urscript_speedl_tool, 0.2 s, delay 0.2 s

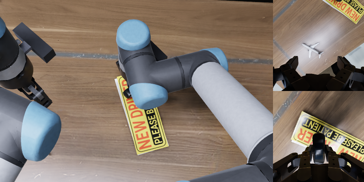R -7 931 402, 0 100 -1, 66 -1 -76, 27. L -241 718 296, 2 100 2, 74 0 -67, 85. Camera 1025, 0 92 38, 100 0 0

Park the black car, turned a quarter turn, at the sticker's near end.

speedl(in_tool([-0.174, 0.149, 0.030, 0.00, 0.01, -0.98]), a=5) # right
rq_move(255) # right
speedl(in_tool([0.000, 0.000, 0.000, 0.00, 0.00, 0.00]), a=5) # left
rq_move(0) # left
